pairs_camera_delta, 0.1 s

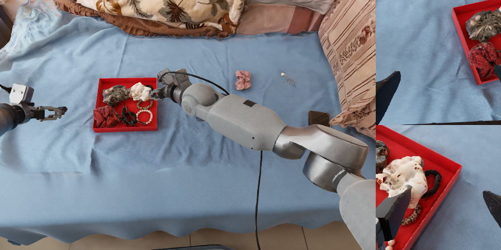R -113 -152 911, -46 -26 85, 81 -52 28, 83. L -432 -57 732, 5 -21 98, 99 13 -2, 100. Camera 820, 4 -46 -89

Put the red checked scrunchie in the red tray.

R: position x=+32 y=-5 z=+1 rotation rx=-2.2 ry=+2.0 rz=+5.0 grip=+1 | L: position x=+0 y=+0 z=+0 grip=+1
